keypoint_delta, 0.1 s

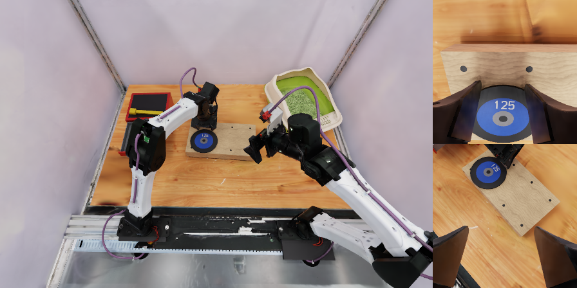R 123 593 359, -63 45 64, 72 1 70, 87. L -64 777 545, 4 91 41, 100 0 -9, 60. Camera 854, -1 86 50, 100 2 0

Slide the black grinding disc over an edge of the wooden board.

R500500500497500497503500503 L503510470500505491491503492
